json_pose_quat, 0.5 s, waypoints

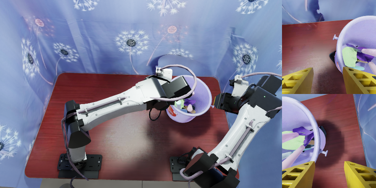R 206 -358 251, 51 5 -86, -16 -98 -15, 41. L 252 -105 255, 66 -12 -74, -12 -99 5, 41. Camera -122 -23 865, 51 1 -86, 2 -100 1
{"right": {"position": [0.206, -0.358, 0.251], "rotation": [0.051, -0.959, 0.096, -0.261], "gripper": 0.041}, "left": {"position": [0.252, -0.105, 0.255], "rotation": [0.046, 0.931, -0.047, 0.359], "gripper": 0.041}}

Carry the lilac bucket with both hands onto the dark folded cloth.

{"done": true}
